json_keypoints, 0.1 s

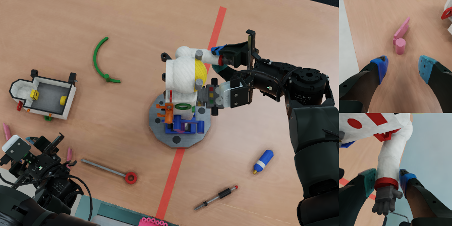R 416 -34 232, 29 87 -39, 43 25 87, 26. L 152 361 33, 33 80 -50, 92 -39 0, 37. Camera 60 -38 912, 30 9 -95, 28 -96 0
{"right": {"points": [380.8, -138.4, 279.5, 406.0, -39.4, 212.5, 425.8, -28.2, 252.1]}, "left": {"points": [112.4, 265.1, 93.1, 178.4, 350.3, 33.2, 126.3, 372.1, 33.5]}}

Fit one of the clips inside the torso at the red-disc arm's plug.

{"right": {"points": [380.8, -138.4, 279.5, 411.6, -36.2, 223.7, 420.3, -31.3, 241.0]}, "left": {"points": [115.4, 280.9, 82.2, 181.6, 365.7, 22.3, 130.9, 387.4, 22.4]}}
